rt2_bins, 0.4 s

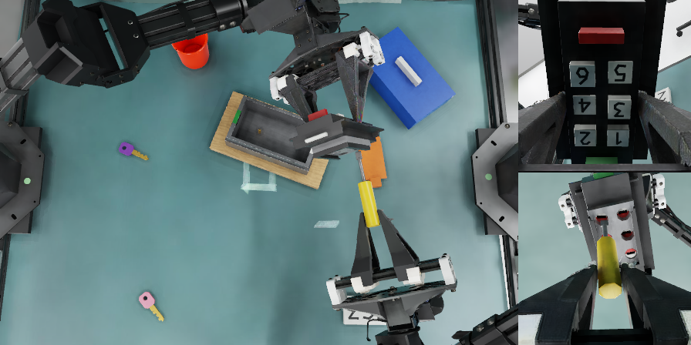R -86 -149 190, 97 23 3, -19 88 -43, 15. L 38 -104 204, -98 -18 3, -16 79 -60, 48. Camera -149 -7 769, 21 1 -98, 0 -100 -1

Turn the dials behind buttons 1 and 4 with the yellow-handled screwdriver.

0 132 129 128 129 128 126 255 128 128 128 128 128 128 241
